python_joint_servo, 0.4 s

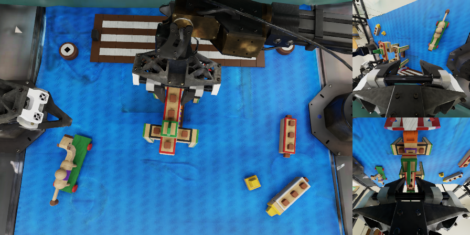R joints -7 22 -22 16 88 88, 4 14 200, -26 7 -96, -11 -99 -4, 31. L joints -14 -44 38 0 66 80, -57 235 246, -12 -47 -87, 5 87 -48, 59. Camera -138 9 678, 20 0 -98, 1 -100 0
right.servo_j([-0.118, 0.390, -0.390, 0.271, 1.539, 1.543])
right.gripper.move(0.031)
left.servo_j([-0.251, -0.762, 0.666, -0.004, 1.156, 1.398])
left.gripper.move(0.059)

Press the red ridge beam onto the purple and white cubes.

right.servo_j([-0.121, 0.392, -0.382, 0.278, 1.540, 1.540])
right.gripper.move(0.000)
left.servo_j([-0.247, -0.716, 0.676, -0.011, 1.152, 1.403])
left.gripper.move(0.060)
